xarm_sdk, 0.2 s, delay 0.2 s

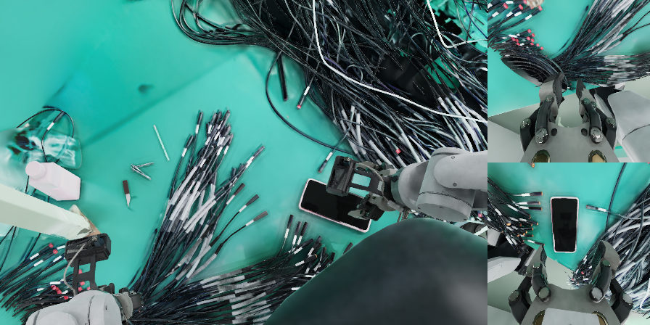R 241 -271 109, 31 21 -93, 60 -80 2, 90. L 319 221 178, 14 -6 -99, -35 -94 0, 22. Camera 208 35 1018, 23 -15 -96, -56 -83 0
right.set_servo_cartesian([240.6, -270.7, 108.9, 178.7, -22.2, 37.0])
right.set_gripper_position(637)
left.set_servo_cartesian([318.7, 220.6, 178.3, 179.8, -8.8, -20.3])
left.set_gripper_position(152)

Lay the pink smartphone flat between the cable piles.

right.set_servo_cartesian([241.3, -274.1, 121.1, 178.6, -22.4, 36.8])
right.set_gripper_position(638)
left.set_servo_cartesian([318.9, 220.6, 178.4, 179.9, -8.8, -20.3])
left.set_gripper_position(153)
